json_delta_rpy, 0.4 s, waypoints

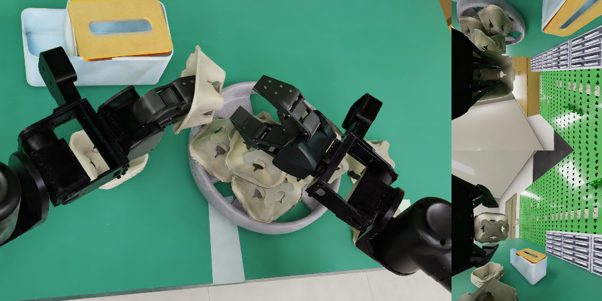R 512 -96 265, 66 75 0, 3 -3 -100, 84. L 522 -31 254, 50 -86 3, -4 1 100, 26. Camera 149 203 887, 39 -35 -85, -13 -93 33

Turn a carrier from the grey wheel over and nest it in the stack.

{"right": {"position": {"x": -14.7, "y": -32.8, "z": -11.3}, "rotation": {"roll": -30.4, "pitch": -10.2, "yaw": 14.4}, "grip": 0.82}, "left": {"position": {"x": -23.4, "y": 24.1, "z": -45.4}, "rotation": {"roll": 29.1, "pitch": -13.9, "yaw": -16.5}, "grip": 0.42}}
